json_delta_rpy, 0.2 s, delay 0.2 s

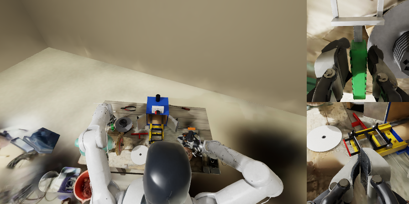R 402 -130 201, 32 92 -21, 95 -33 0, 0. L 543 422 101, 19 8 -98, 41 -91 1, 22. Camera -42 31 1106, 65 4 -76, 9 -100 2

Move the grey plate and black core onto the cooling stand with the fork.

{"left": {"position": {"x": 4.4, "y": 16.4, "z": -11.2}, "rotation": {"roll": -0.1, "pitch": 0.4, "yaw": -0.9}, "grip": 0.00}}
